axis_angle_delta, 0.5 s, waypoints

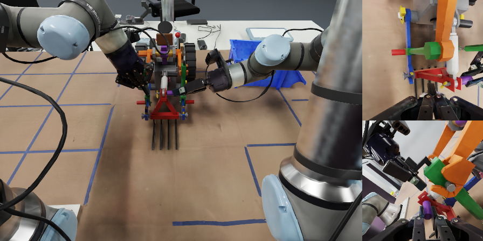R 420 -20 152, -16 97 -19, 71 -1 -70, 15. L 419 75 163, 7 -38 -92, -5 -93 37, 0. Camera -127 -1 562, 71 -5 -70, -5 -100 1

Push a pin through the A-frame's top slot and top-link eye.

right position: 0.0 0.0 0.0; rotation: 0.35 -0.15 0.93 0.4; gripper: 0.0
left position: 0.0 0.6 0.8; rotation: 0.07 0.45 0.89 0.5
